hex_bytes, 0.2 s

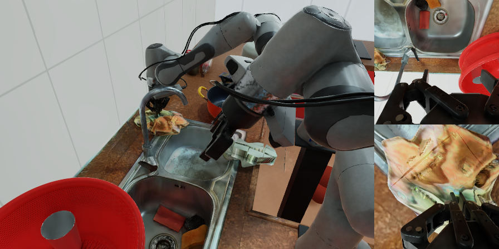R -145 735 1058, -3 100 -2, -85 -4 -52, 9. L 50 400 449, -44 88 19, -33 3 -94, 87. Camera 793, 0 60 80, 100 0 0

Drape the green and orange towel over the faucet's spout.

9238508078068058B5FEE800800800800800800000
